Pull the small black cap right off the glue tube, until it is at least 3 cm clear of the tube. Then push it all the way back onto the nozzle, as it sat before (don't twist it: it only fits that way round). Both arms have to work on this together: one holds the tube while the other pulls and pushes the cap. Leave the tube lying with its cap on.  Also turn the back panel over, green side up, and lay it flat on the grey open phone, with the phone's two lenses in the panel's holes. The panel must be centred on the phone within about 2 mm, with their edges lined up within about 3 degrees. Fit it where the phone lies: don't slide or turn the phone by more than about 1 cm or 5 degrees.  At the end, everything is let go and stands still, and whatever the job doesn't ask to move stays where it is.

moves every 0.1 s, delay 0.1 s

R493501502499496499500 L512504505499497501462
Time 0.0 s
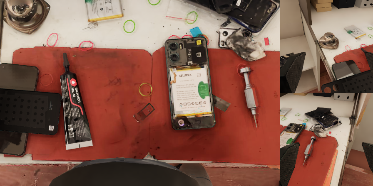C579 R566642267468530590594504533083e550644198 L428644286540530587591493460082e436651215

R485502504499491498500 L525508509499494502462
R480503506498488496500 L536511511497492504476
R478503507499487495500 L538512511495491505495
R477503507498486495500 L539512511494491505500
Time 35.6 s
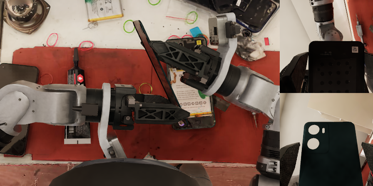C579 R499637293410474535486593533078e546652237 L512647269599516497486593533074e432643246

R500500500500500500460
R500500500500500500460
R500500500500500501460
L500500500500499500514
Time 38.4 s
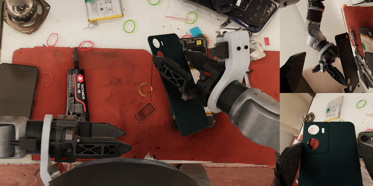C579 R509655293435542564571564529074e551652229 L492647258599515498487593533081e419634229

R507516499502509478490
R507516498502509477490
R507516498502509477490
R507515498503509477490
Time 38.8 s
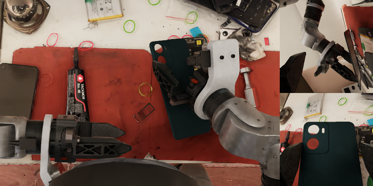C579 R510660292455555570588542522074e549653229 L492647258599515498486593533081e419633229

R507514498503508478490
R506510498502506484490
R506509498501505487490
R505508499501505488490
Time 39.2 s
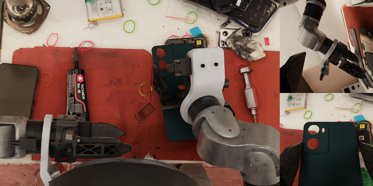C579 R512664292474561575596522516074e545654229 L492647258599515498486593533081e419633229

R505508499501505488490
R504507498501504488490
R504507499502504489490
R504506499502504489490
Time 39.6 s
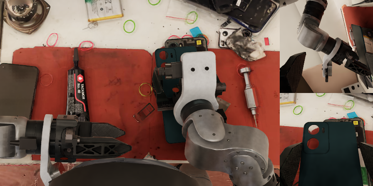C579 R513666291486563576599509511074e543655228 L492647258599515498486593533081e419633229

R504506499501504490490
R503504499500503493490
R502503499500501496490
R502501500
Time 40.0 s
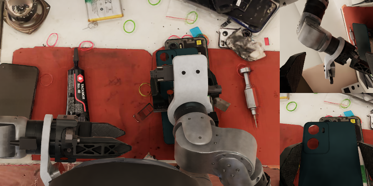C579 R513668291494563577600500508074e541656228 L492647258599515498486593533081e419633229

R502501500
R502501500
R502501500
R502501500
hold
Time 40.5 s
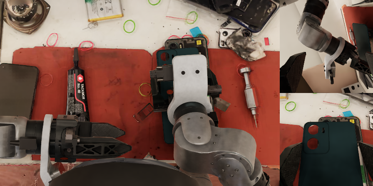C579 R514668291495563577600499507074e541656228 L492647258599515498486593533081e419633229

hold
R504502504500500500507
R507503509
R509503514
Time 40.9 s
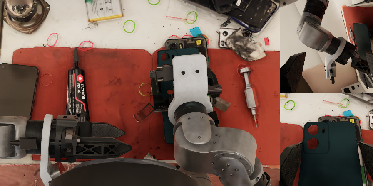C579 R514668292495564577600498508074e542655229 L492647258599515498486593533081e419633229

R508502515502501501500
R508502512
R507501510
R505499509
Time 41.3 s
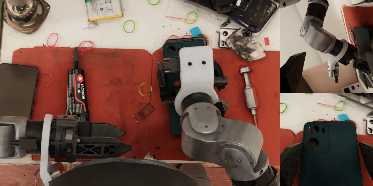C579 R517670295494563577600498509074e544654230 L492647258599515498486593533081e419633229

R505498508
R504500506
R503502504
R502503504
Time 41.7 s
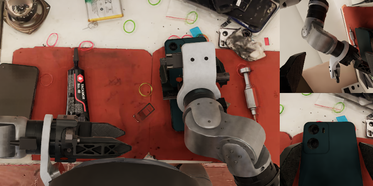C579 R518671297494563577600499508074e545654231 L492647258599515498486593533081e419633229

R501503502
R501502502
hold
hold
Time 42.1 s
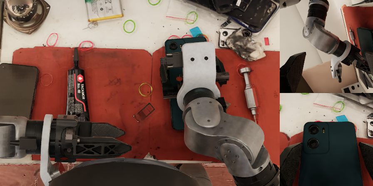C579 R518672297494563578600499508074e546654230 L492647258599515498486593533081e419633229

R502499501
R502499501
hold
hold
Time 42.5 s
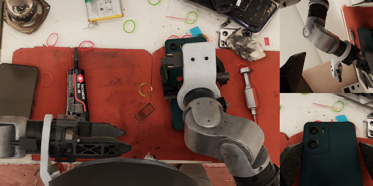C579 R518672298494563578600499508074e546654230 L492647258599515498486593533081e419633229

hold
R501499500501501500514
R501499500501501500509
R500500500501500500506
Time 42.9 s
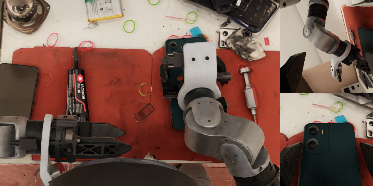C579 R518672298495562578600499507079e546654230 L492647258599515498486593533081e419633229

hold
hold
hold
R500492500
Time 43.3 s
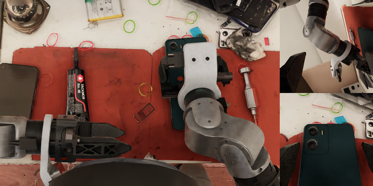C579 R518672298495562578600499507082e546654230 L492647258599515498486593533081e419633229

R500484500
R502470502
R504461504
R504473502
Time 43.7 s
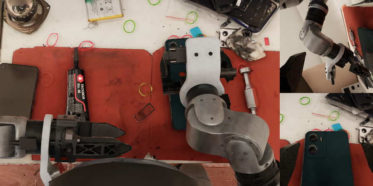C579 R519665299496561579600498506082e544654233 L492647258599515498486593533081e419633229

R502490499
R501500498
hold
hold
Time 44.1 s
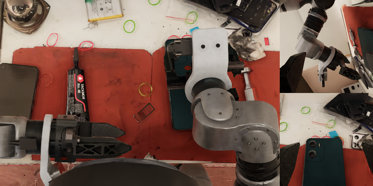C579 R520660299495561579600499507082e542654238 L492647258599515498486593533081e419633229

hold
hold
hold
hold
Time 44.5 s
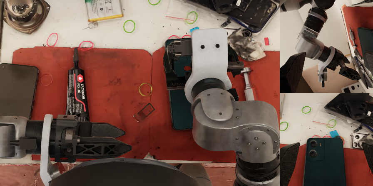C579 R519660299495562579600499507082e542654238 L492647258599515498486593533081e419633229

hold
hold
hold
hold
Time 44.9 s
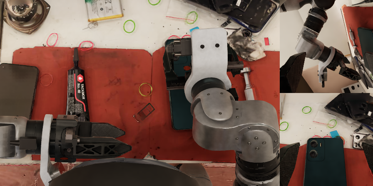C579 R519660299495562578600499508082e541654238 L492647258599515498486593533081e419633229

hold
hold
hold
hold
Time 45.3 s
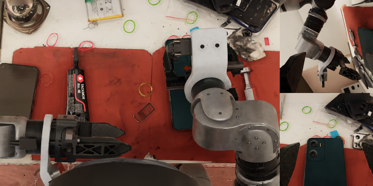C579 R519660299495562578600499508082e541654238 L492647258599515498486593533081e419633229

hold
hold
hold
hold
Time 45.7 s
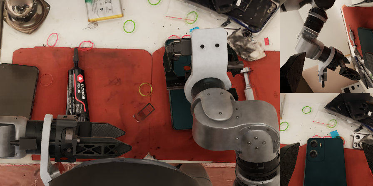C579 R519660299495562578600499508082e541654238 L492647258599515498486593533081e419633229

done
